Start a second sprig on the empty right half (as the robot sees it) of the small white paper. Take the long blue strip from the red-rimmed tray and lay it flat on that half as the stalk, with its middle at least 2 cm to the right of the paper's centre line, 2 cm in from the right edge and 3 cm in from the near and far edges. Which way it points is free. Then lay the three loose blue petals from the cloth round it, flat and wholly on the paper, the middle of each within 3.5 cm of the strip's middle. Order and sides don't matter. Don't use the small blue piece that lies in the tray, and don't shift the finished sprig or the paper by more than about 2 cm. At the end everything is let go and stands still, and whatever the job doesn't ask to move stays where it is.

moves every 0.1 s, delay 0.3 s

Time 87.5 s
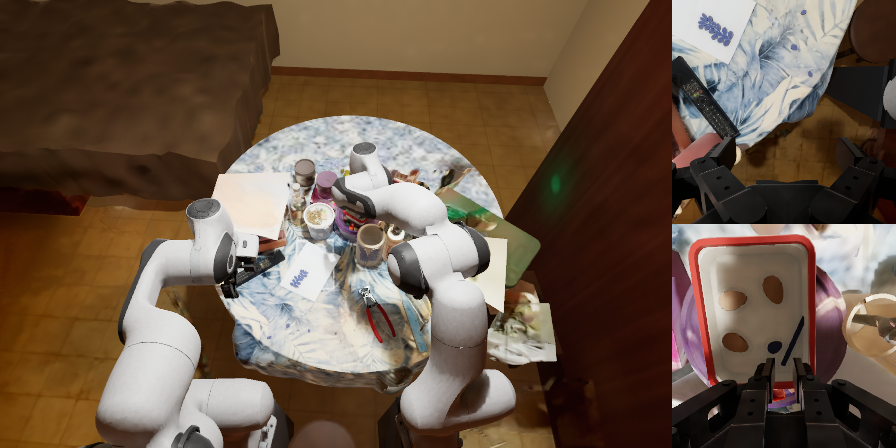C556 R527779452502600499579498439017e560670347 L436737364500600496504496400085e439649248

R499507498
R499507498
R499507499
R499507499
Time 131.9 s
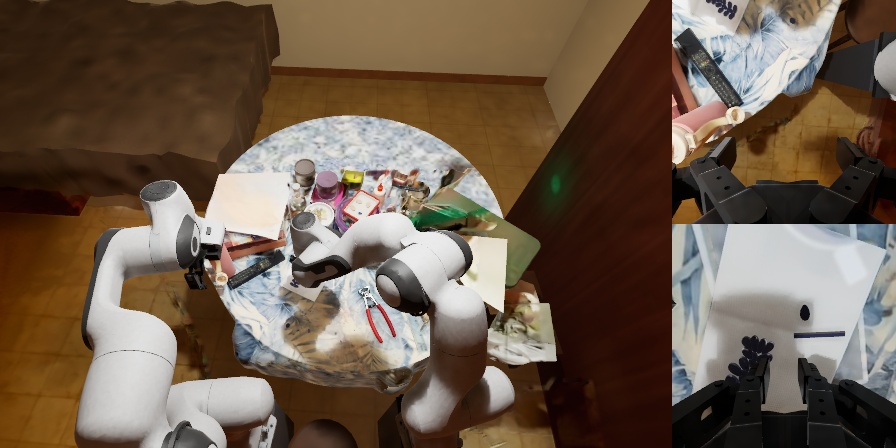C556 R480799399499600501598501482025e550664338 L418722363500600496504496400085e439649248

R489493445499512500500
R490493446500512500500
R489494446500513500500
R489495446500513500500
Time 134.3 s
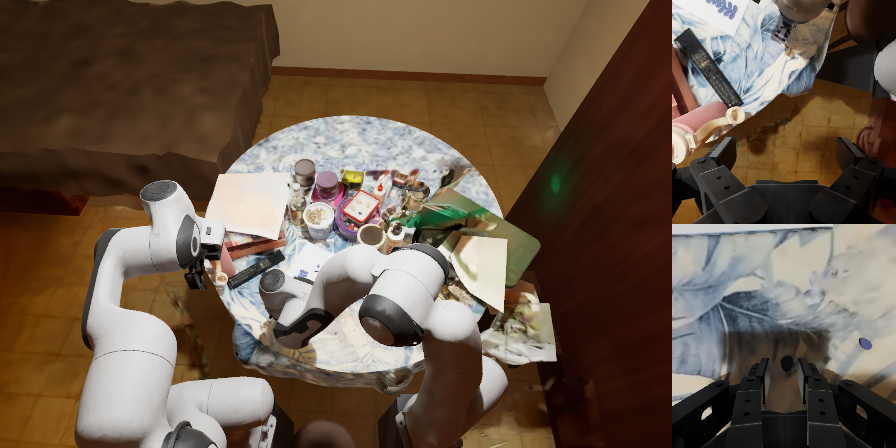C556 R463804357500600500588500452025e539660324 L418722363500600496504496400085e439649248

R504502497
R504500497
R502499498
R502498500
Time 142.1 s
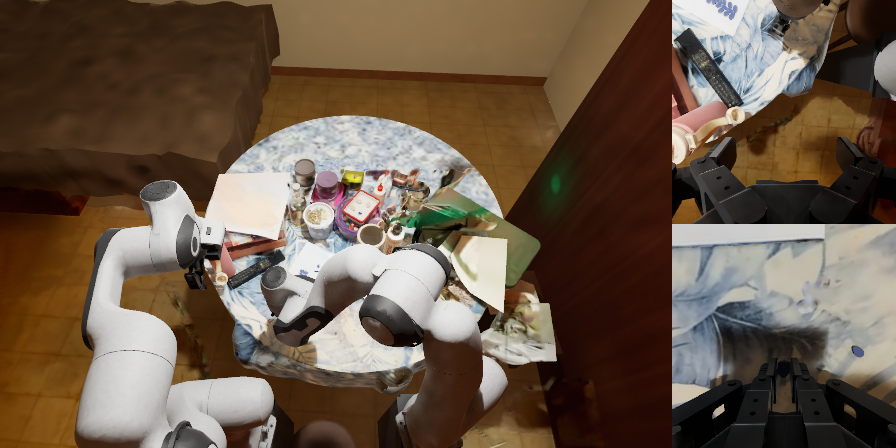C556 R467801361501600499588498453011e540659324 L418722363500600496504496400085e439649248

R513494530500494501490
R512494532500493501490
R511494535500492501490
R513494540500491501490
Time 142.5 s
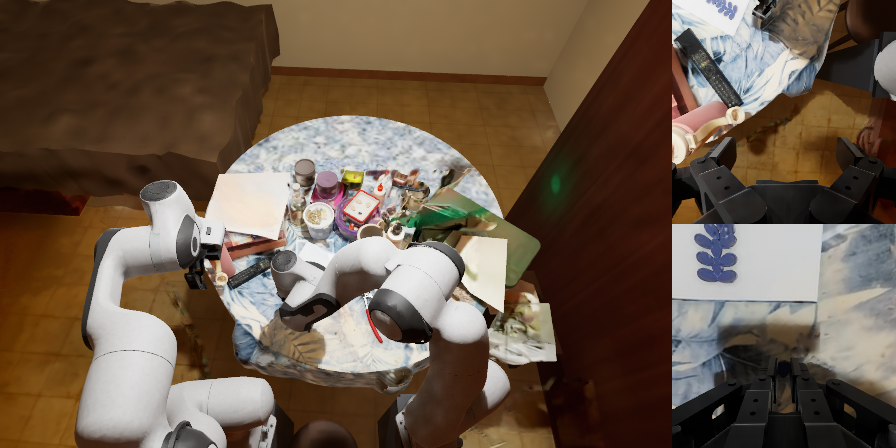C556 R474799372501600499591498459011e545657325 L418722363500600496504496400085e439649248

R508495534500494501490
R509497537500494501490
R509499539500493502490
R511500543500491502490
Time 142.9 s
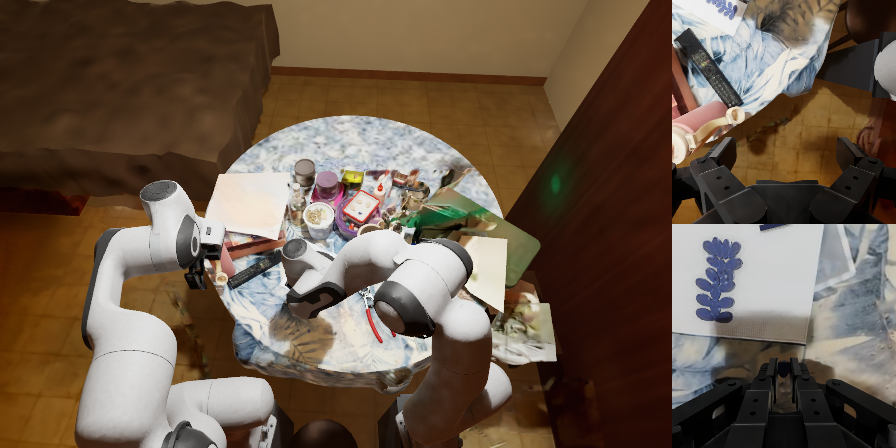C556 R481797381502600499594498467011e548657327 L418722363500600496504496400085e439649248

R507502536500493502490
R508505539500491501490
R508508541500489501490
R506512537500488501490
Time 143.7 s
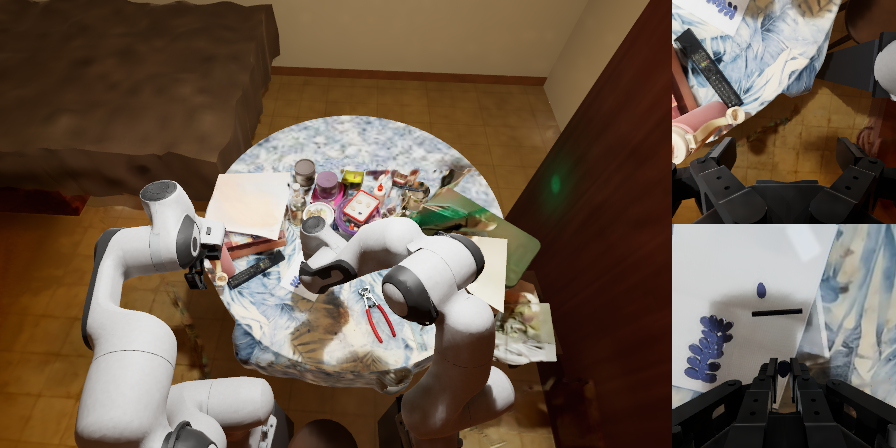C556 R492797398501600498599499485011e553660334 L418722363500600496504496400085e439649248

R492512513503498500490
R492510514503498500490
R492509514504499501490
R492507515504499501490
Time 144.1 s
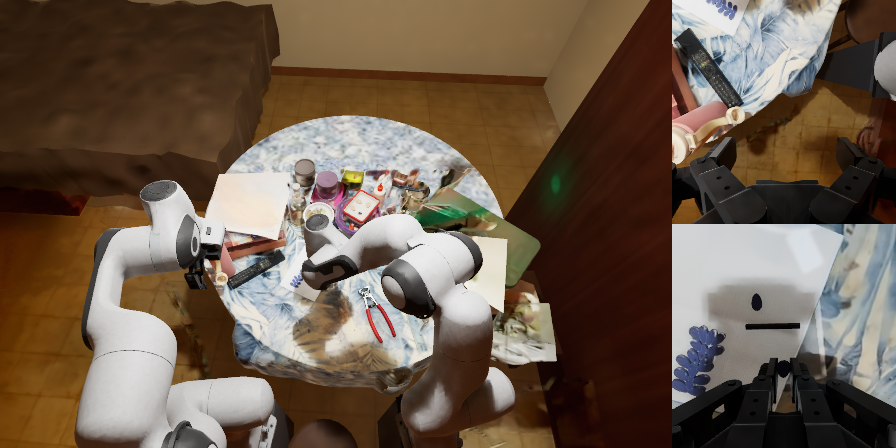C556 R493801399501600496599498487011e553662337 L418722363500600496504496400085e439649248

R492506515504499501490
R492505515504499501490
R492505515504499501490
R492505515504499501490
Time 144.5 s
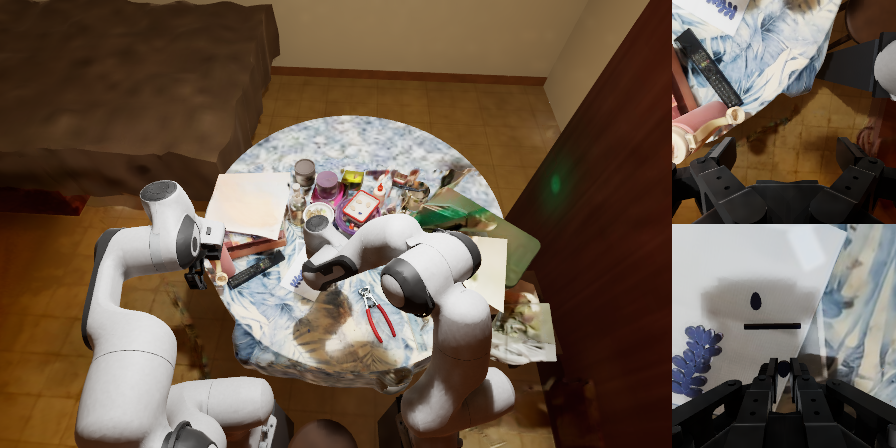C556 R493802398501600496599498488011e553663338 L418722363500600496504496400085e439649248

R493505513503500501490
R494506509
R496505504
R498504501
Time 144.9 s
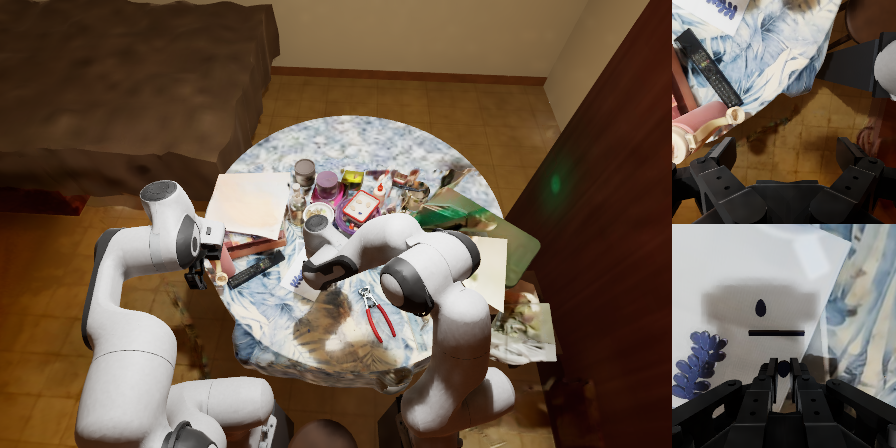C556 R492802401501600498599499490011e553664339 L418722363500600496504496400085e439649248

R499502499
R500499498501501499514
R501497498501501499508
R501496498501501500508
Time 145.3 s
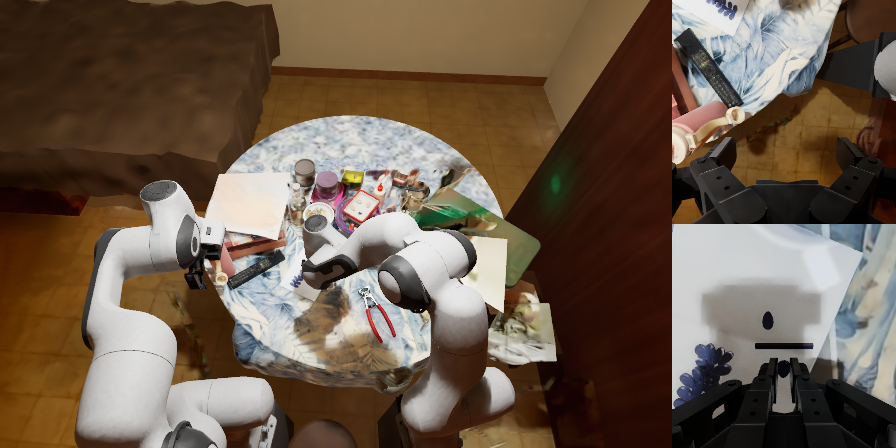C556 R491805402500600499599500489011e552665340 L418722363500600496504496400085e439649248

R501496498
R502488497
R502482496
R500476482500498499500
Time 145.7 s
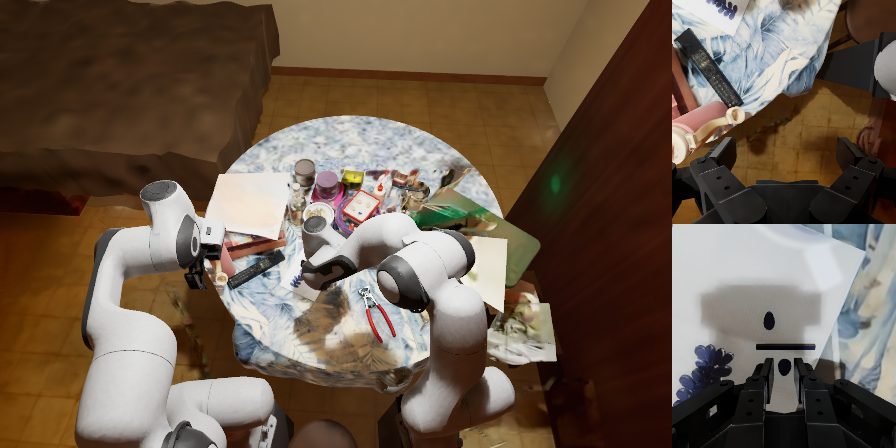C556 R490805403500600500599500489019e552666340 L418722363500600496504496400085e439649248

R498472467500495499500
R499475462499495499500
R502480451498492499506
R504485446498491498506
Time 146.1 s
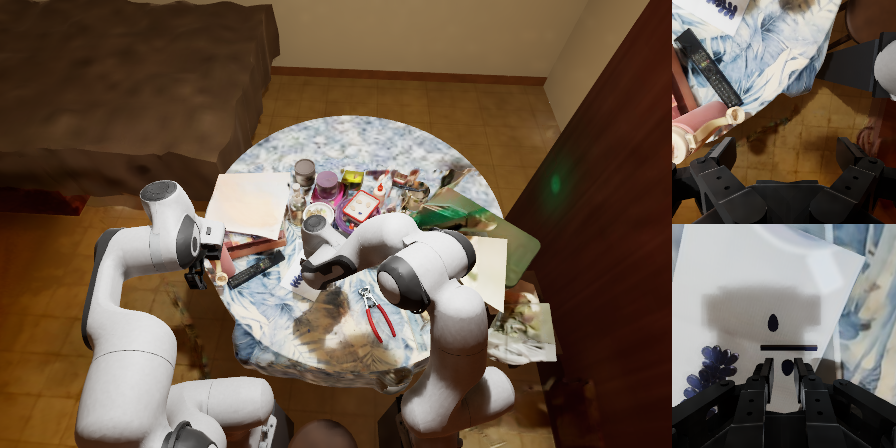C556 R489802402500600501599501490019e552664339 L418722363500600496504496400085e439649248

R505489442498490499505
R503491440499489499500
R503492440500488500500
R503493441500487500500
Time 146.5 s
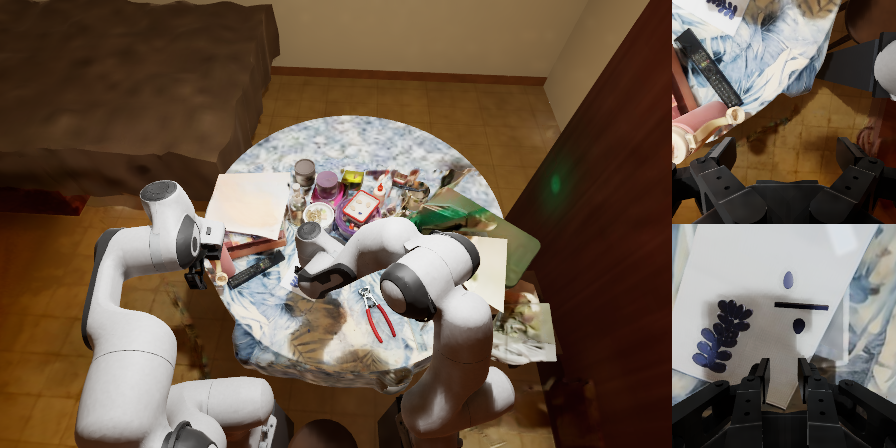C556 R486799391501600500600499497025e552660334 L418722363500600496504496400085e439649248

R504494442500487500500
R505494444500487499500
R506495447501487499500
R508495461501490499500
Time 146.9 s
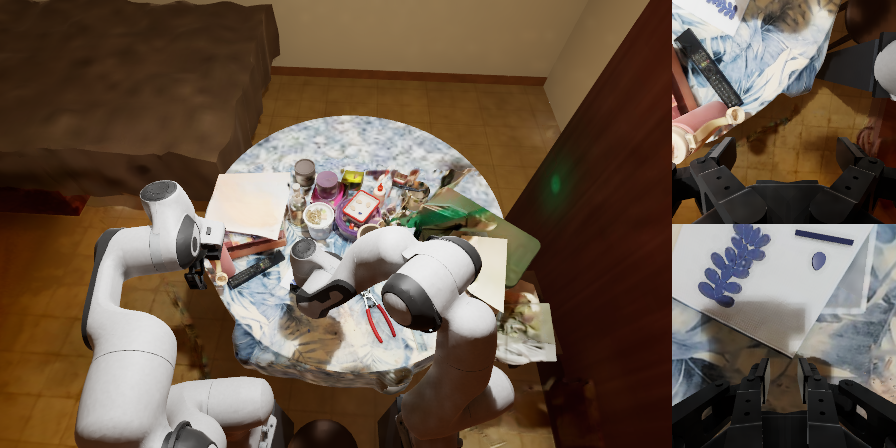C556 R483799375500600499600500507025e551656328 L418722363500600496504496400085e439649248

R508497467501490499500
R509499472501490499500
R509500474501490499500
R508501476501490500500
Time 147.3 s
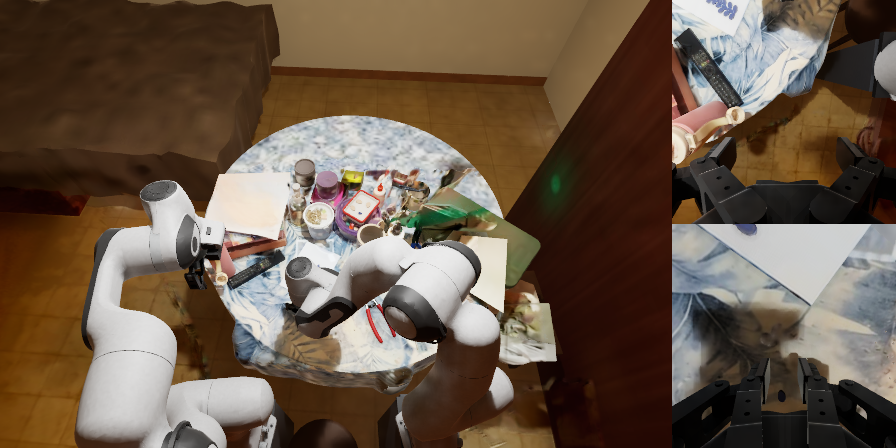C556 R481800362500600499599500516025e550654324 L418722363500600496504496400085e439649248

R509500481501492500500
R509501485501492499500
R510502489501493499500
R510503491501493499500
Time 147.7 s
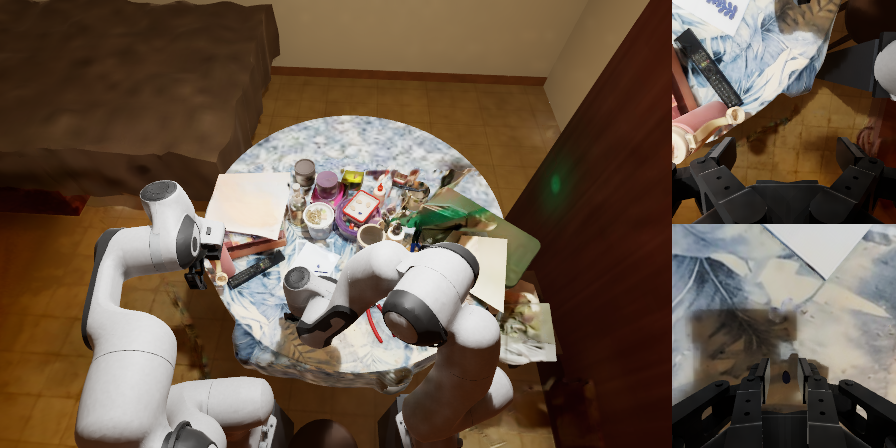C556 R480801356500600499597500523025e549654322 L418722363500600496504496400085e439649248

R509505491500493499500
R509505493500494499500
R509507494500495500500
R508509495500496500500
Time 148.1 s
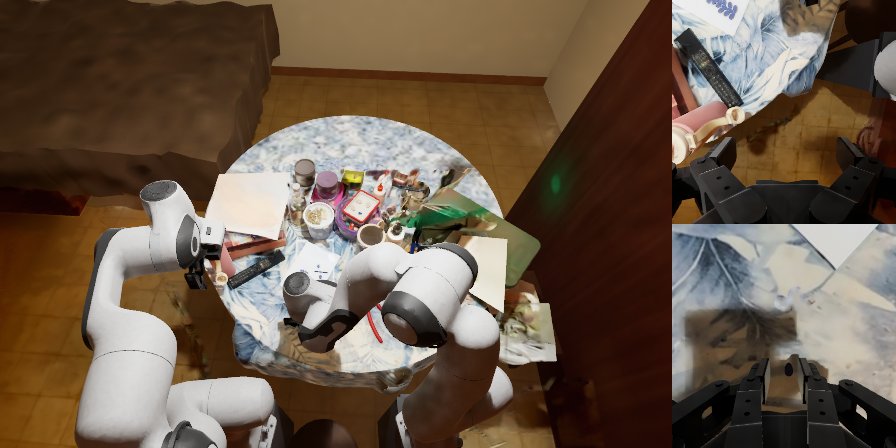C556 R481802354501600500596499528025e549654322 L418722363500600496504496400085e439649248

R508508496
R508507495
R507505495
R506503496
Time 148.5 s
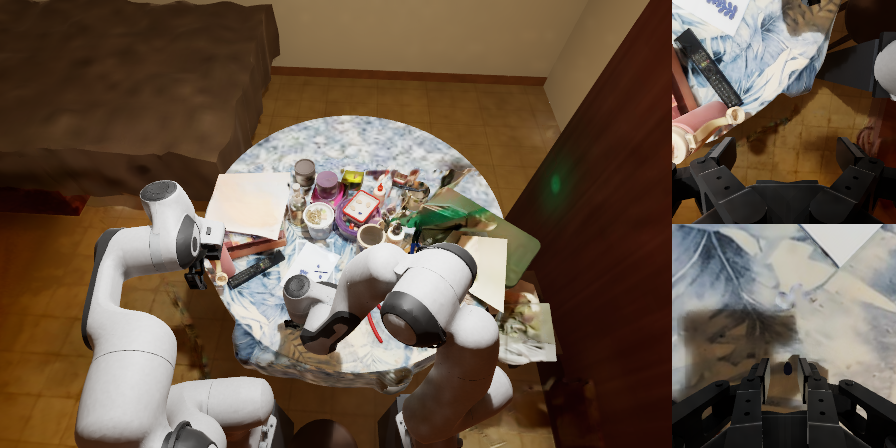C556 R481803354500600501595499531025e549654322 L418722363500600496504496400085e439649248

R506503496
R506502496
R506502496
R505501497
R504500499
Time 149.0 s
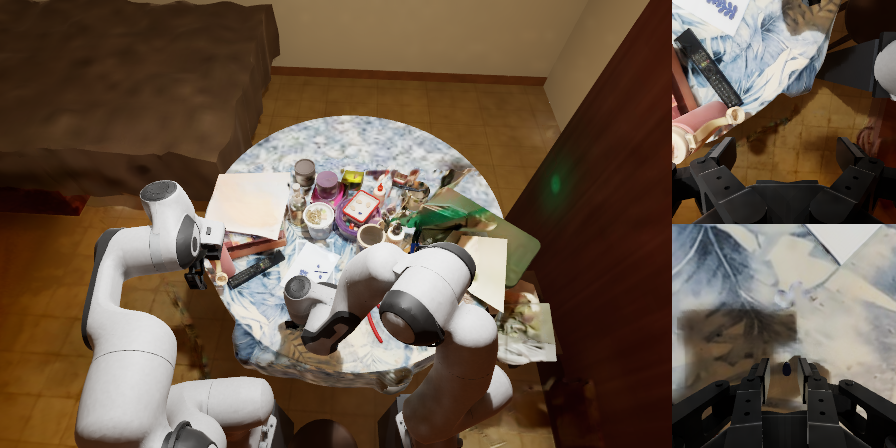C556 R481804353501600501595499531025e548654323 L418722363500600496504496400085e439649248

R502499501
R501498501
R500498501
R500498501
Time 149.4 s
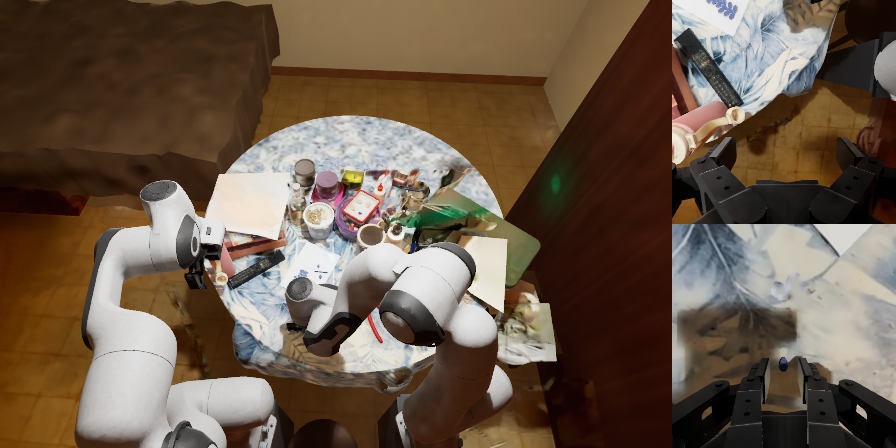C556 R483805352501600500595499532025e548654323 L418722363500600496504496400085e439649248

R500498501
R500498501
R500498501
R500498501
R500498501
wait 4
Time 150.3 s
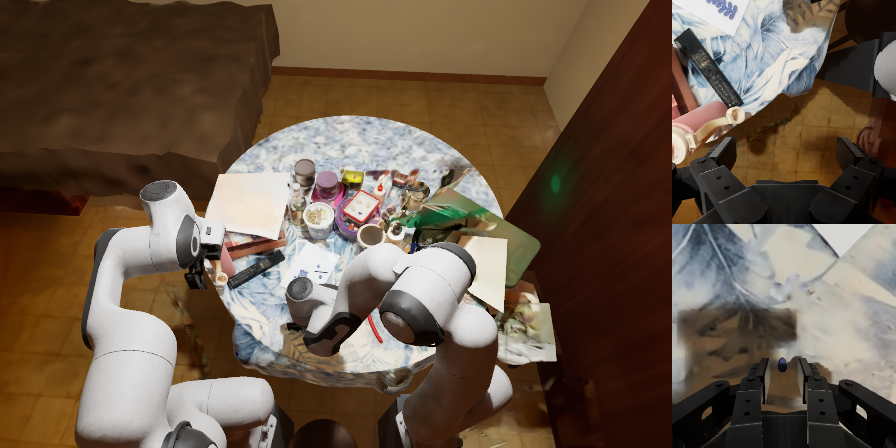C556 R483805353501600500595499532025e548654323 L418722363500600496504496400085e439649248

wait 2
R500502500
R499504501
R498506502
R498508502
R498508502
R497509501
R496509500
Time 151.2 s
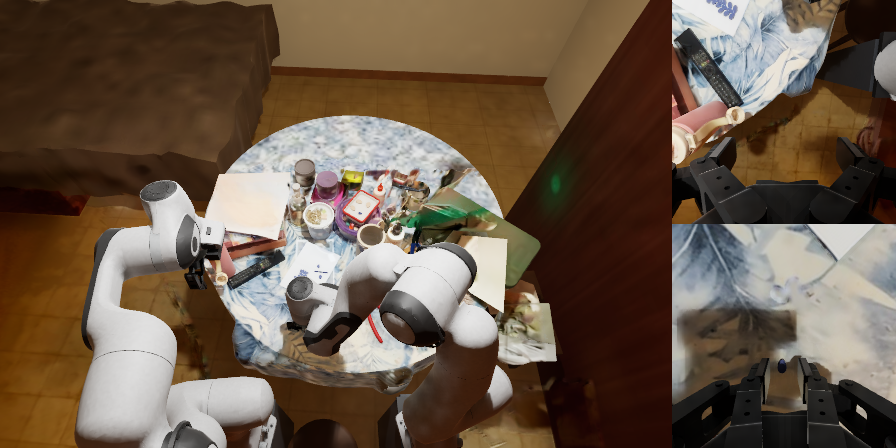C556 R483804353501600501595499532025e548654322 L418722363500600496504496400085e439649248

R495510499
R495510499
R495511499
R495511499
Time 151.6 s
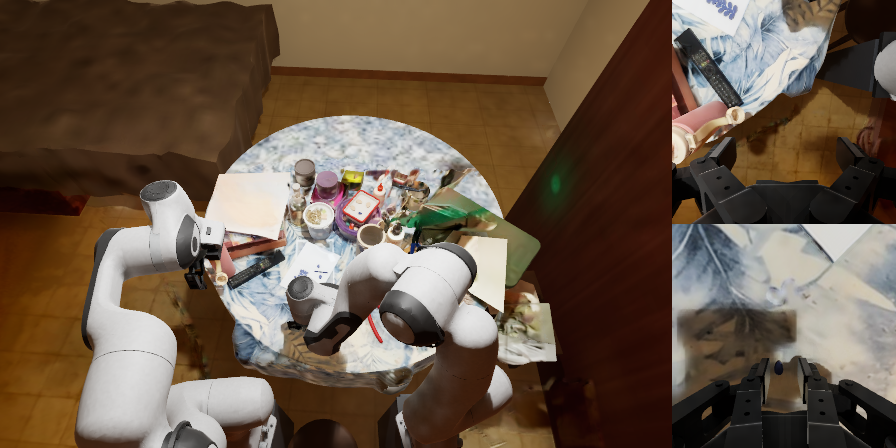C556 R483805354501600501595499532025e548654322 L418722363500600496504496400085e439649248

R495510500
R494510500
R494509500
R494509500
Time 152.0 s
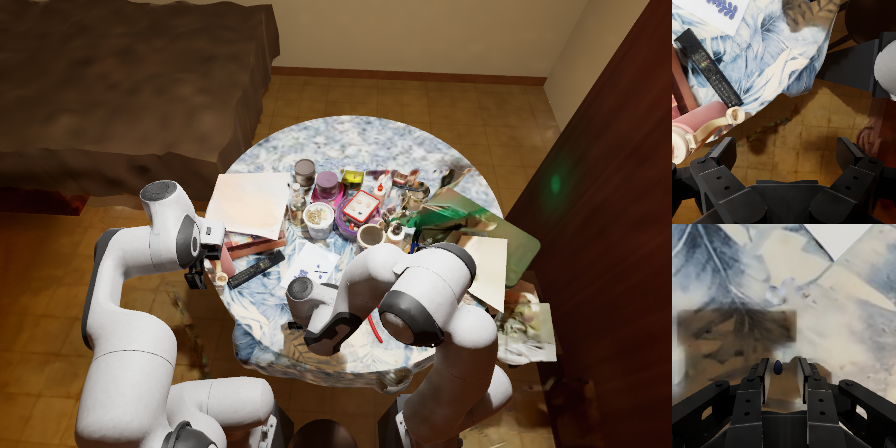C556 R483805353501600501595498532025e548654323 L418722363500600496504496400085e439649248

R494507500
R495504501
R497502501
R497502501
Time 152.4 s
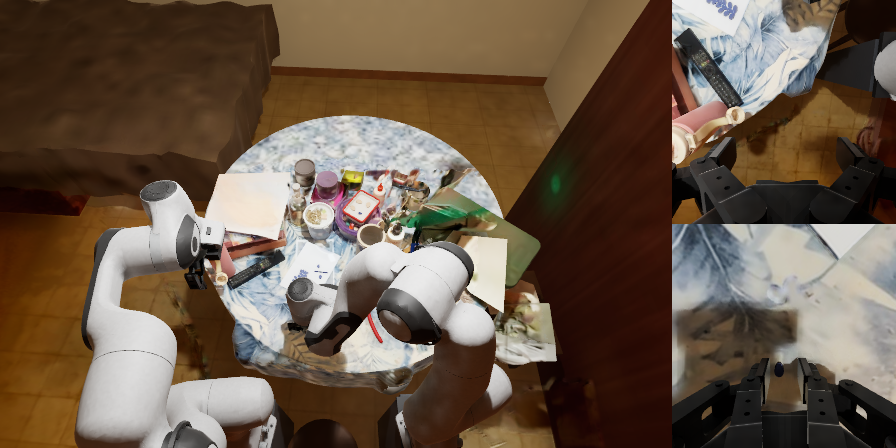C556 R483807353501600501594499533025e547655324 L418722363500600496504496400085e439649248

R497502501
R497502501
R497502501
R497502501
R497502501
R497502501
R497502501
R497502501
R497502501
R497501501
R497501501499501500481
R497501501499501500481
R497501501499501500483
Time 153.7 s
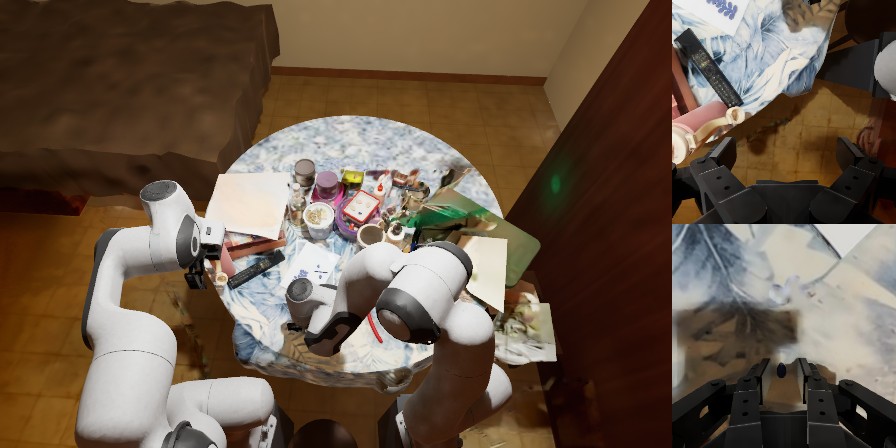C556 R483807353501600501595499532025e547655324 L418722363500600496504496400085e439649248

R498502500
R500501499
R500500500500500500500
hold
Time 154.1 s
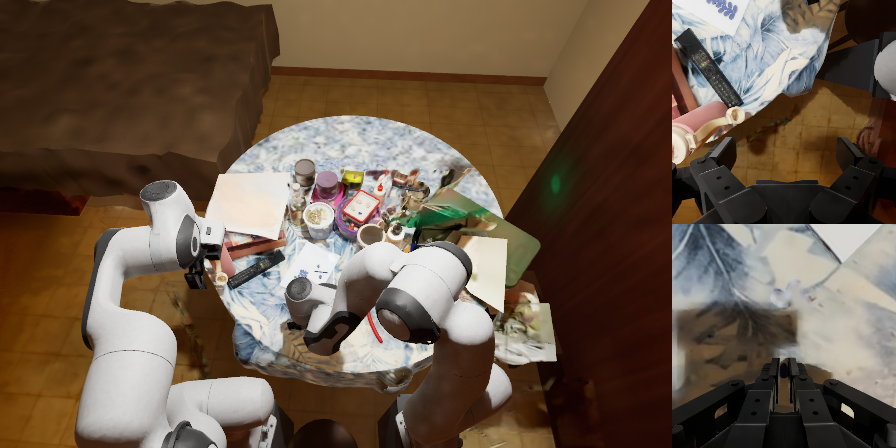C556 R482806354501600501595499532008e547655324 L418722363500600496504496400085e439649248

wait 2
R500493501500500500492
R500485501500500500492
R503476515500502500492
R508468528499504500492
R515469540499505499492
R520473548500505499492
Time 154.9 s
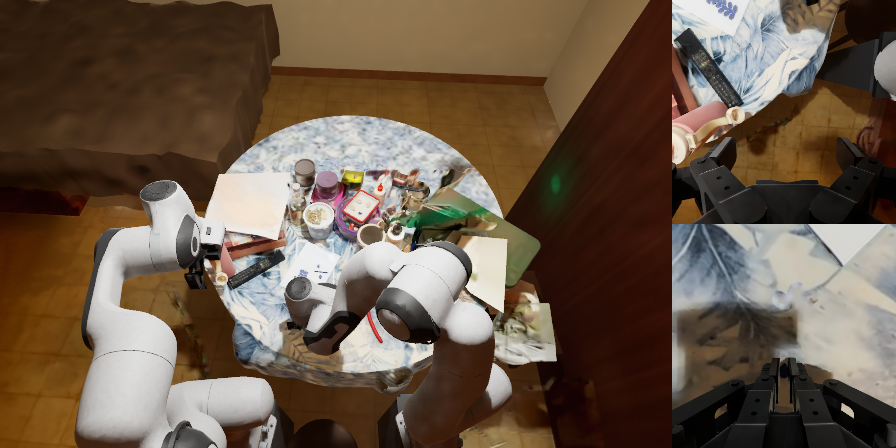C556 R481806354500600501595500531008e548655324 L418722363500600496504496400085e439649248

R521478546500505498492
R519484543499505498492
R518488542498505498492
R515491541498505499492
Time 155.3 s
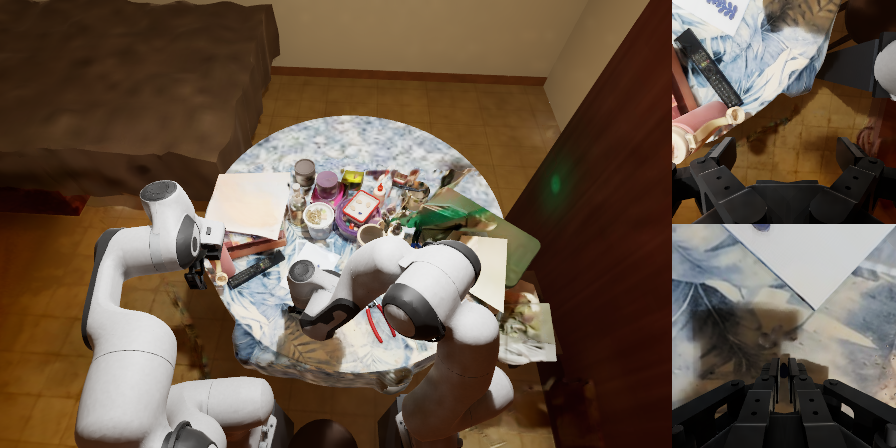C556 R483800368499600502597501525008e551655325 L418722363500600496504496400085e439649248

R514494542497505499492
R513495543497505500492
R512496543496505500492
R511495544497505500492
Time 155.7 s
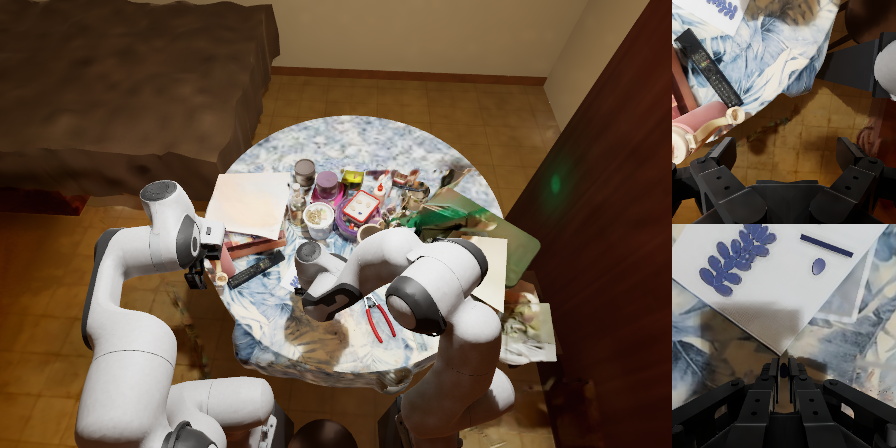C556 R488798382500600503598500518008e553656328 L418722363500600496504496400085e439649248

R511495544497505500492
R510494543497505500492
R510496542497506500492
R509497543496507500492
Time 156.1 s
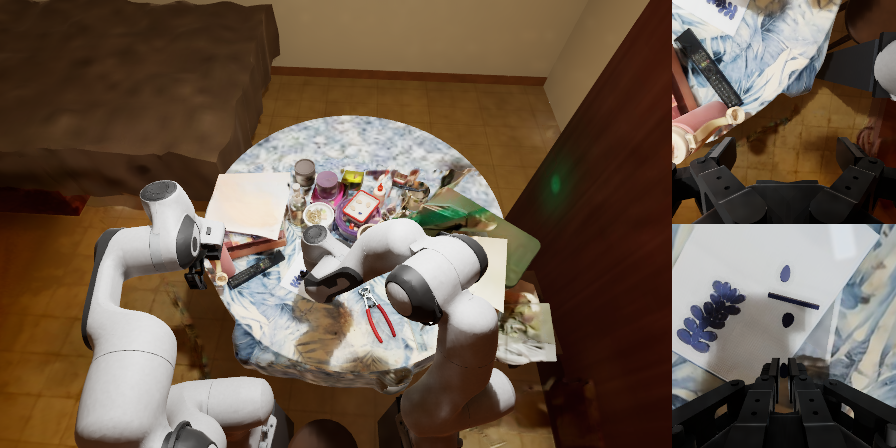C556 R492799396500600503599500511008e555659334 L418722363500600496504496400085e439649248

R507501534496506500492
R504504526496506501492
R500504513497503501492
R498502503497502501492
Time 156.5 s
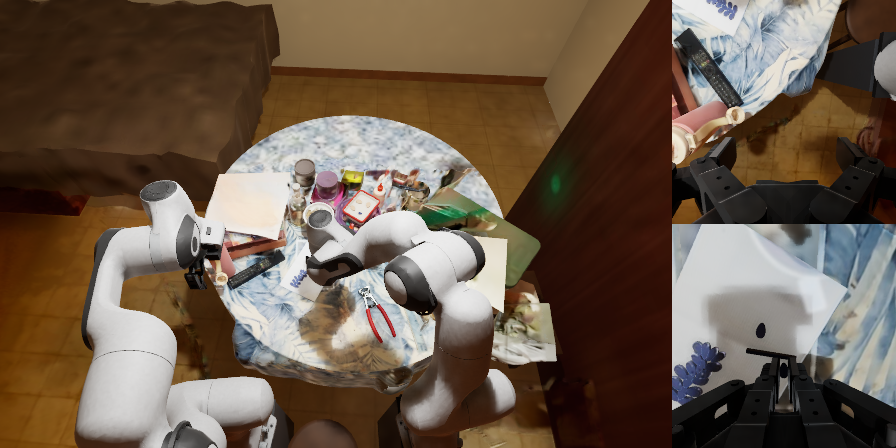C556 R495800410501600503600499503008e555664339 L418722363500600496504496400085e439649248

R498499498
R498496497
R498493498
R498492498
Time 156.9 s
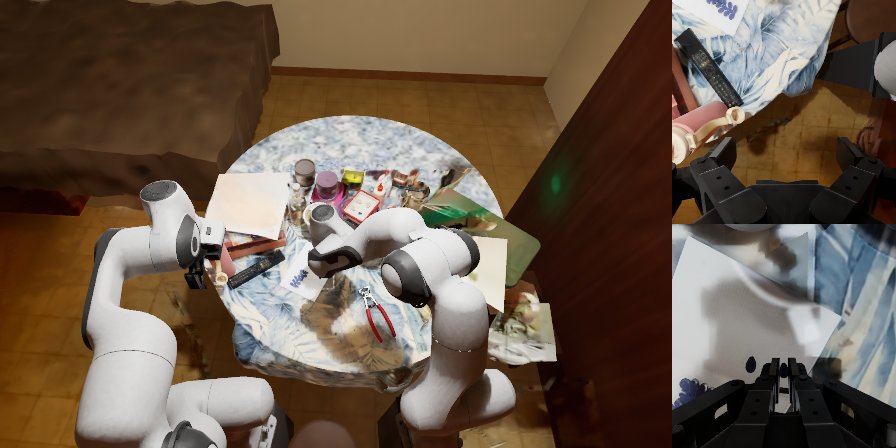C556 R496805413501600501600499501008e555668344 L418722363500600496504496400085e439649248

R497491499
R497490499
R497490499
R497489499
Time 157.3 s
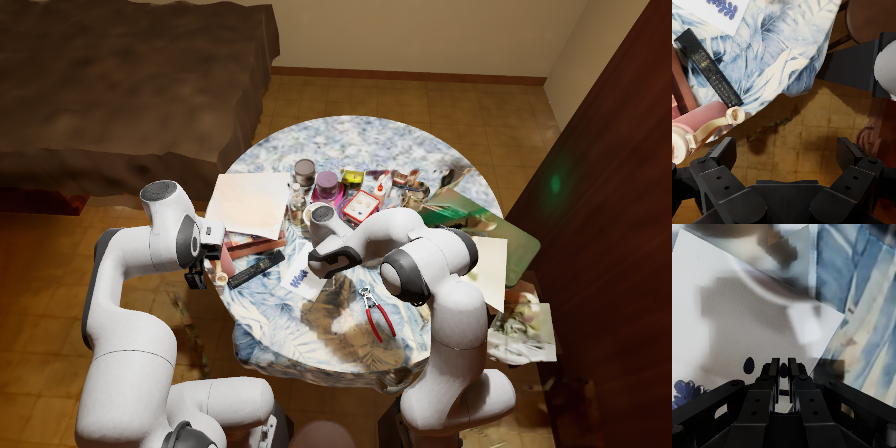C556 R496806413501600500600499501008e554669344 L418722363500600496504496400085e439649248

R497489499
R497490499
R499492498
R500494497
R502497497
R503498496
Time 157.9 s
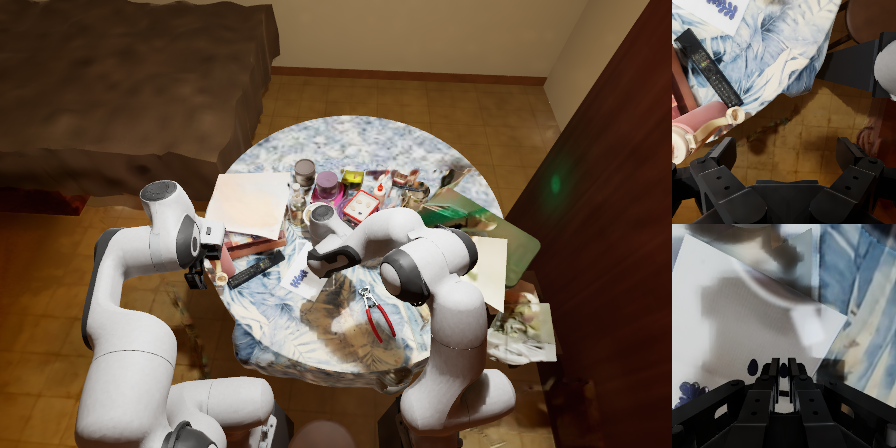C556 R495805414500600500600500499008e554669344 L418722363500600496504496400085e439649248

R503498497499499500514
R503498496499499500509
R503498497499499500509
R503498497
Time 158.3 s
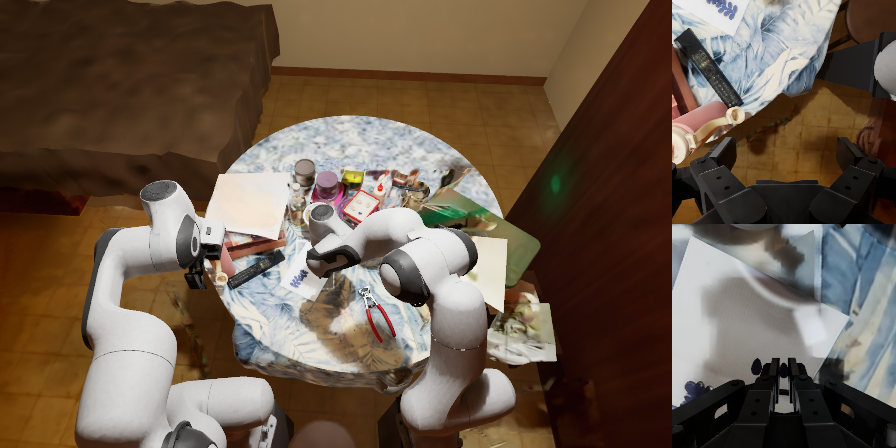C556 R495805414500600501600500499008e554669344 L418722363500600496504496400085e439649248

R503491497
R503483497
R501467492
R499454487
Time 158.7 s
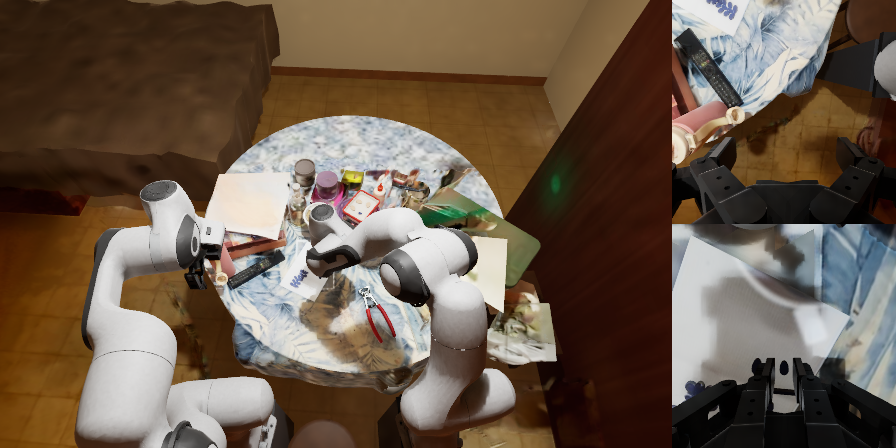C556 R495804413499600500600501500017e554668344 L418722363500600496504496400085e439649248

R494445475500499499540
R491441464500499499540
R491447458500499499540
R493455456500499499540
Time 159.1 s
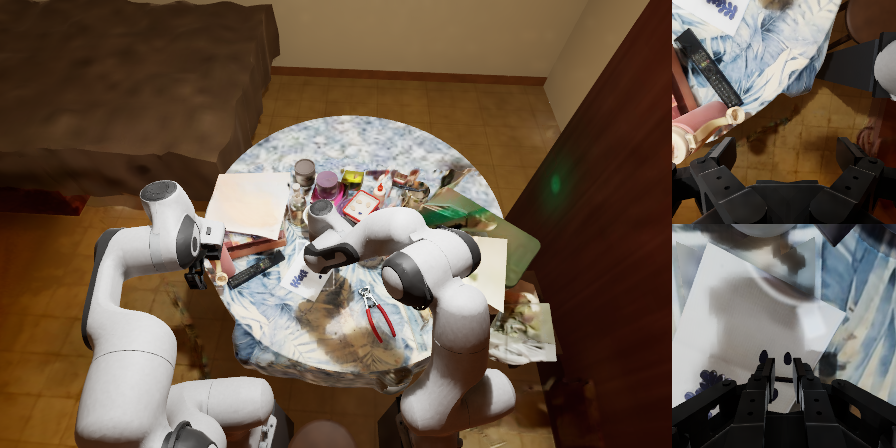C556 R493795412499600500600501500019e555664339 L418722363500600496504496400085e439649248

R497468463500500499539
R500478470500501499527
R504489481500502499513
R506496489
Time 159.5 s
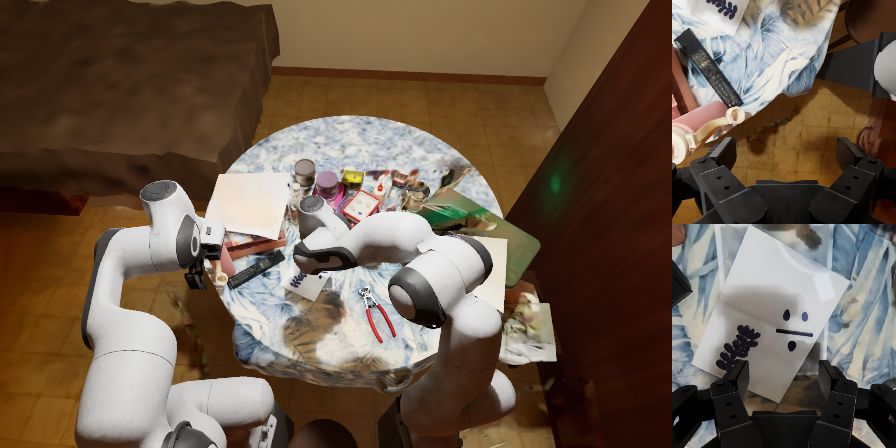C556 R487780402499600500600501502072e556656329 L418722363500600496504496400085e439649248

R506501494
R505502496
R505502497
R504501498
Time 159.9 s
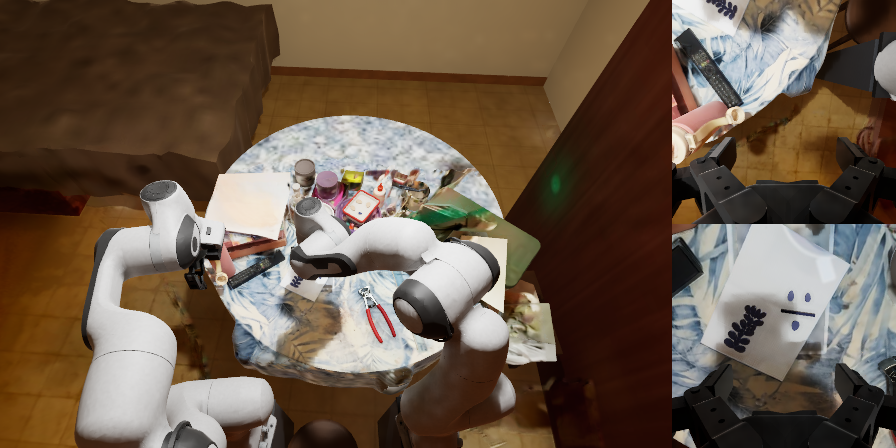C556 R486776398499600500600501502085e556652324 L418722363500600496504496400085e439649248

R503500499
R502499499
hold
hold
